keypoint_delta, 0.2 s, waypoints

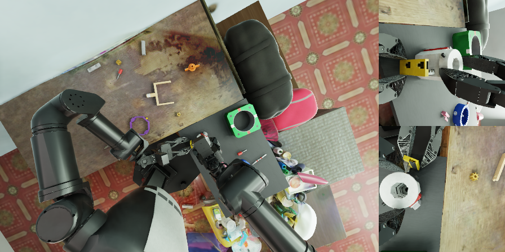R 68 738 -159, -13 96 23, 85 -1 52, 63. L 0 801 -178, 85 51 17, 20 0 -98, 28. Camera 819, 0 99 -11, 100 0 0

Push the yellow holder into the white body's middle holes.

R500506499536499520465500477 L506500501494500527505500473
